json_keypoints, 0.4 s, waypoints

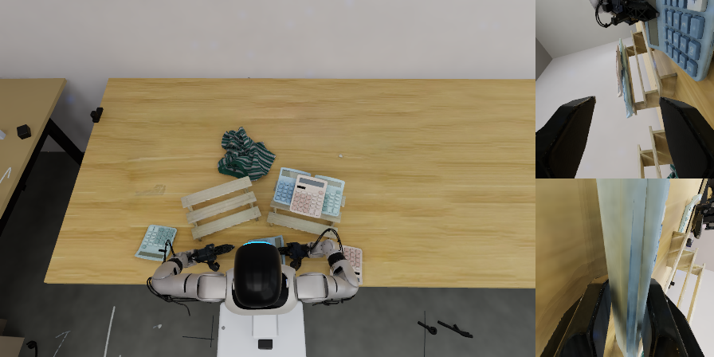R 188 -55 25, 9 87 -48, -4 48 87, 17. L 189 124 84, 27 -96 2, 25 5 -97, 46. Camera -166 -20 1192, 51 0 -86, 0 -100 0
{"right": {"points": [176.5, -160.1, 82.1, 188.3, -64.5, 8.2, 186.8, -46.4, 40.9]}, "left": {"points": [156.5, 239.1, 81.7, 197.1, 125.2, 52.6, 180.5, 122.0, 116.2]}}

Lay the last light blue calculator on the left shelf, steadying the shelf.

{"right": {"points": [187.3, -155.3, 125.3, 198.1, -54.3, 60.7, 196.1, -44.8, 78.2]}, "left": {"points": [156.4, 239.1, 81.5, 197.2, 125.2, 52.3, 180.4, 122.0, 116.5]}}
